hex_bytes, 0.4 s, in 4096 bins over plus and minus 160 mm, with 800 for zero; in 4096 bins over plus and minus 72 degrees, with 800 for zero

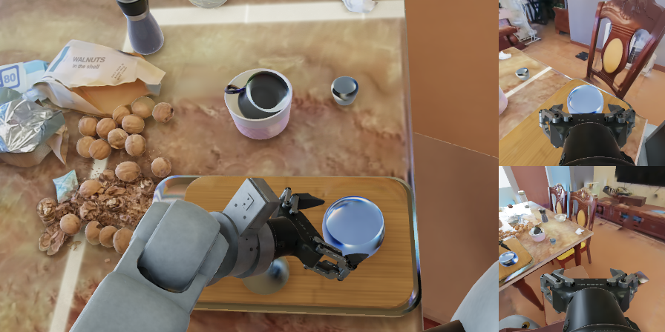R 557 554 512, -53 59 62, 77 1 64, 102. L 49 770 408, 65 64 40, 52 0 -85, 102. Camera 853, -9 82 56, 99 11 0

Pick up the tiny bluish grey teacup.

8008008008008008000008007F58B8800800800000
